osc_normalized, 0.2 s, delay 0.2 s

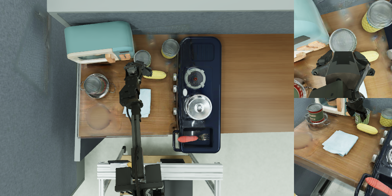R 448 26 51, 36 -11 -92, -28 -96 0, 51. Camera 348 -10 748, -2 2 -100, -2 -100 -2

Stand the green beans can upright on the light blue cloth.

[0.086, -0.055, -0.092, -0.003, -0.004, 0.083, -0.99]
